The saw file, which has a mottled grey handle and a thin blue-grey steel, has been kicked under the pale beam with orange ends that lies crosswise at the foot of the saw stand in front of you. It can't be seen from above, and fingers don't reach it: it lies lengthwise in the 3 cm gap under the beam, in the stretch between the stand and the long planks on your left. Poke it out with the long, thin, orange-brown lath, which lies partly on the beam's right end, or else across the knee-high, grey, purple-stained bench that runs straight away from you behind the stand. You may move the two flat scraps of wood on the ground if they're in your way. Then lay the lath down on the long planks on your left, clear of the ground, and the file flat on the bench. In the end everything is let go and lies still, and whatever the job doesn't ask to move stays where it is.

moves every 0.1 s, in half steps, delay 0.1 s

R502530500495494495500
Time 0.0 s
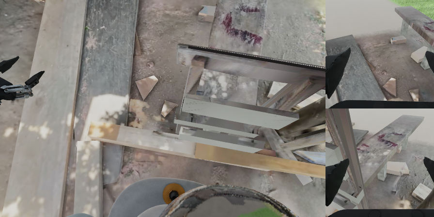C569 R631630282471526592596500530092e610648143 L409631334545528584588501453093e384642185

R506558499492486491500
R508576500490482492500e521444491
R510578500488484492500e523442493
R509584496486484491500
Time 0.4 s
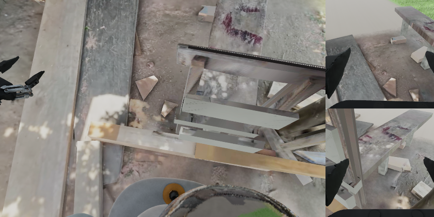C569 R632640282465531588592495539092e612643143 L409631334545528584588501453093e384642185

R508580498488484490500
R508578498488484490500
R508578498488484492500
R510578498488484492500
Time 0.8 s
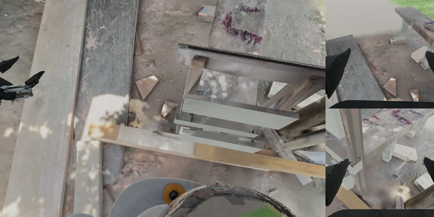C569 R634655282458541581586491550092e618637145 L409631334545528584588501453093e384642185

R510580498488484490500
R507578496488484490500
R505578497488484490500
R507578496488482490500e537468529
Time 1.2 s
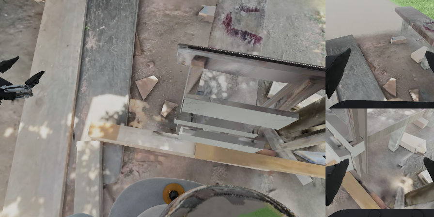C569 R635670282453551572579489560092e624634149 L409631334545528584588501453093e384642185

R507578496488482492500e537466531
R509582494488484490500
R509580494488484490500
R507578496488484490500
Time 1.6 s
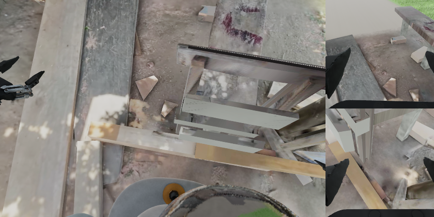C569 R637685281449559562570487570092e631629156 L409631334545528584588501453093e384642185

R507578496488484490500
R507580494488484490500
R509580496488484490500e533474546
R509578496488484490500e533474550
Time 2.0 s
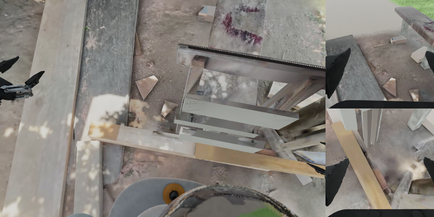C569 R638699281447567551560488579092e637626164 L409631334545528584588501453093e384642185

R510580492487484488500
R509580492489484488500
R509578494488484490500
R509578492488484490500
